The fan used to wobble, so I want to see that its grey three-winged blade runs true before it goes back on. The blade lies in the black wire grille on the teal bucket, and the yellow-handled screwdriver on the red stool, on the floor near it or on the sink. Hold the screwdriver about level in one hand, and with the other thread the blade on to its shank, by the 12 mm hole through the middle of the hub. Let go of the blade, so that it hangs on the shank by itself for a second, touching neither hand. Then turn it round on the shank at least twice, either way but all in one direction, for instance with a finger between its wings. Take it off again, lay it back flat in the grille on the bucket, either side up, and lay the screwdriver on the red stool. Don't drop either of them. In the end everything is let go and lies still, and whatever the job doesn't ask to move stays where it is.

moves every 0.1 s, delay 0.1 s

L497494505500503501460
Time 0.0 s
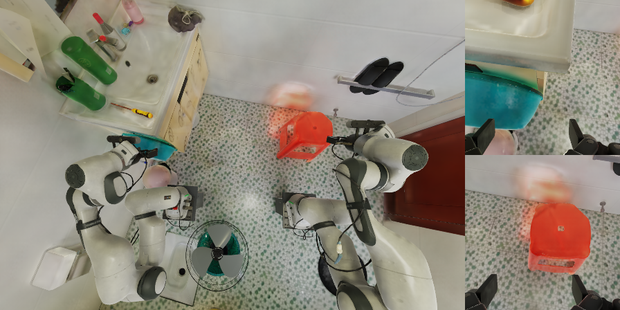C577 R627685312503587549600499495089e606640162 L390687302506588548600498491089e401669161

L495489510499507502460
L488476523497514503460
L484466533496520504460
L480459539496523504468
L480458538496524505477
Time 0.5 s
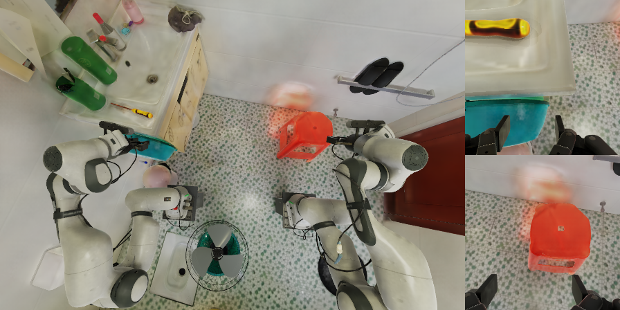C577 R627685312503587549600499495089e606640162 L384674314512590542593504463049e391649171

L480460534496523506487
L481462534496523506500
L484466533495523507500
L484469531495523507500
L486473527495522509500
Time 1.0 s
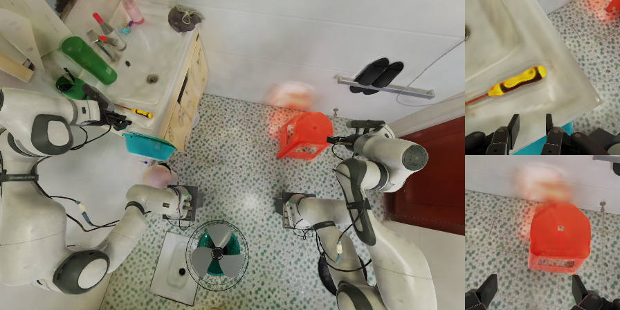C577 R627685312503587549600499495089e606640162 L376656332517594529567511427036e377626196

L488476525495522509500
L491481523495522510500
L492483522495521511500
L494487519495521512500
L495489517495521512500
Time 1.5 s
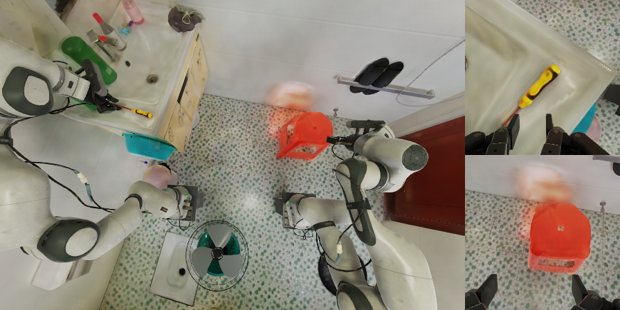C577 R627685312503587549600499495089e606640162 L372646344507598516530514405036e376616219

L495491517495520512500
L495491517495520512500
L496491517495521513500
L496490517496521513500
L496492517496520512500
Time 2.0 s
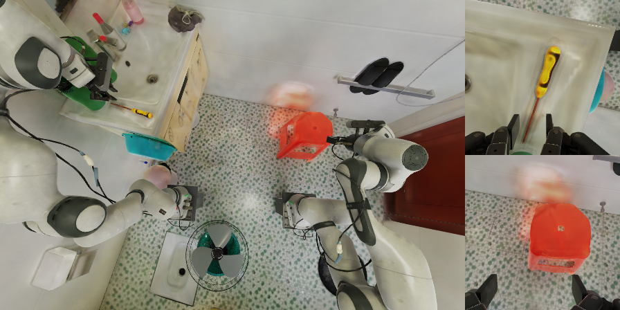C577 R627685312503587549600499495089e606640162 L370642353488599509488508401036e381612233

L495494516496519511500
L491513513497513508500
L490531510498508506500
L490537506499504502500
L492529503
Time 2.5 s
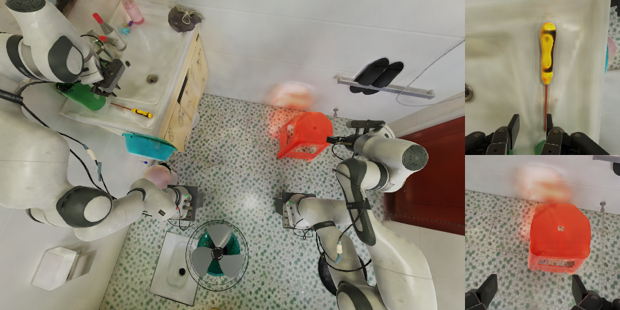C577 R627685312503587549600499495089e606640162 L367651359478597508466500406036e383612238

L496512501
L498504501
hold
hold
hold
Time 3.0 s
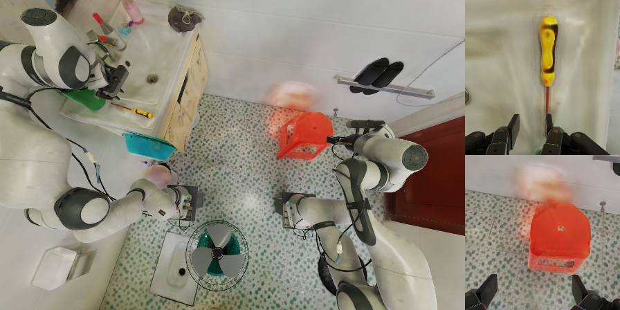C577 R627685312503587549600499495089e606640162 L366654359478597508466500406036e382612236

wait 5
L497509496
L495519493
L490538490
L486548490
L487548495
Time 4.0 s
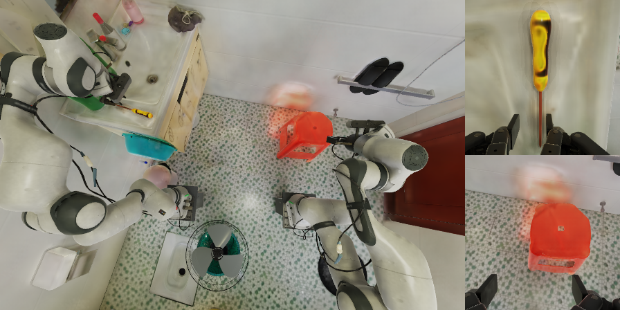C577 R627685312503587549600499495089e606640162 L362667355478597507467499406036e379613233

L491539501
L495524503
L496516502
L497510502
L497509501
